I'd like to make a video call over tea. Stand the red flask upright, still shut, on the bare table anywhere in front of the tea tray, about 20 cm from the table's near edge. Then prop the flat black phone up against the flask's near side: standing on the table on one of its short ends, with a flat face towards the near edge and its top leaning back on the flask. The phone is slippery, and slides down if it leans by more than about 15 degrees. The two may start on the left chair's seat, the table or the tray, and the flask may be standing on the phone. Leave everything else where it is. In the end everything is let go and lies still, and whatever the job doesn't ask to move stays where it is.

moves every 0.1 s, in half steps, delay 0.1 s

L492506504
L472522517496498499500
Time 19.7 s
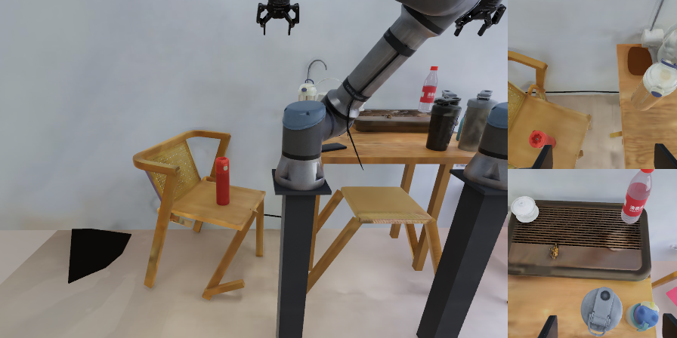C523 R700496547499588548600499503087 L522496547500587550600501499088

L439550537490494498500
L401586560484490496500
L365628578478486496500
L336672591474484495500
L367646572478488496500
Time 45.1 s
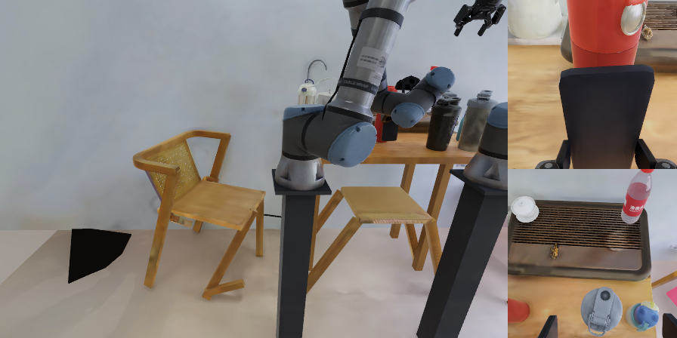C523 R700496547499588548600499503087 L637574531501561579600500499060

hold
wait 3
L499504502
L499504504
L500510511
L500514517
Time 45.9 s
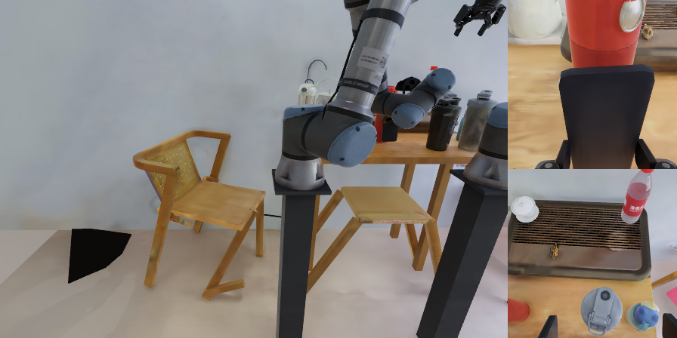C523 R700496547499588548600499503087 L637575532500561579600500499060

L502518524
L502522529
L502524529
L502524529
L500520523
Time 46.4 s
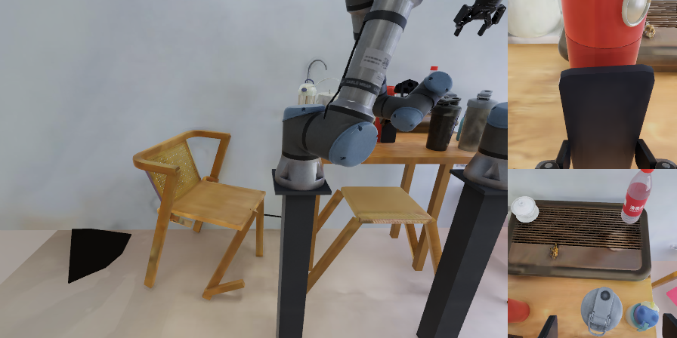C523 R700496547499588548600499503087 L638578535500561579600500499060

L499516519
L499510515
L499506508
L500502506500500500528
L499500504500500500528
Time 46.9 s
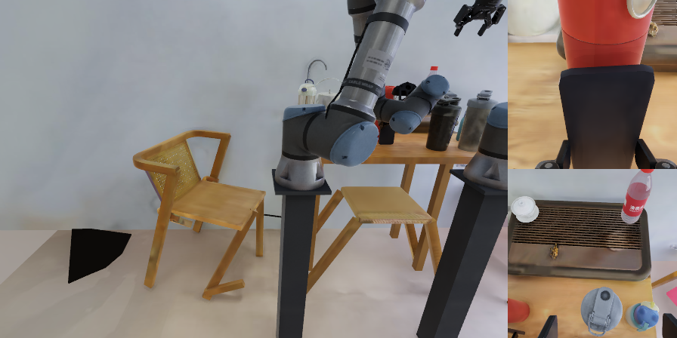C523 R700496547499588548600499503087 L638580537500561579600500499060

L499500502500500500528
L499500502500500500528
L500490494500500500526
L499478485500500500509
L499450463
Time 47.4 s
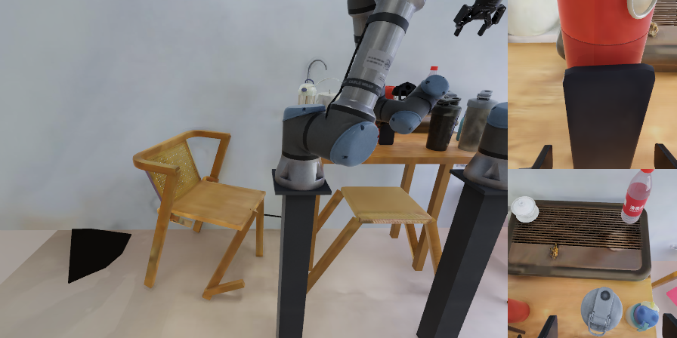C523 R700496547499588548600499503087 L637579537500561579600500499087

L500424442
L499400423
L497382409
L498390414
L496402424
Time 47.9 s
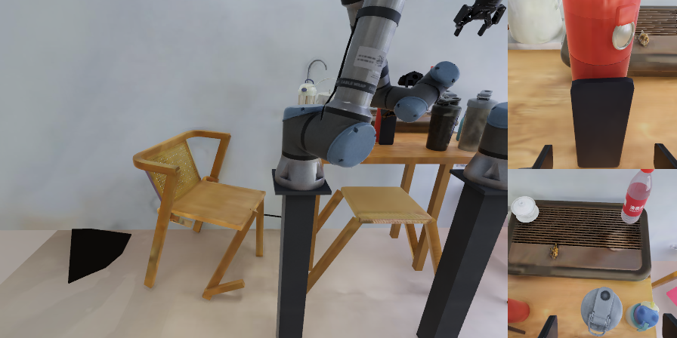C523 R700496547499588548600499503087 L638566527500561579600500499087

L497430445
L497456467
L498474482
L499488491
L500492496
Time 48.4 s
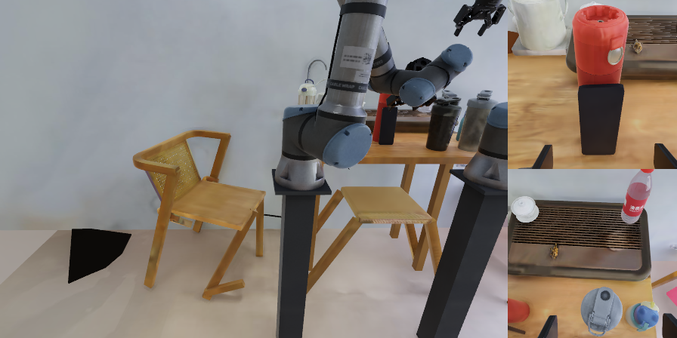C523 R700496547499588548600499503087 L637558521500561579600501499087

L501496498
hold
hold
hold
hold
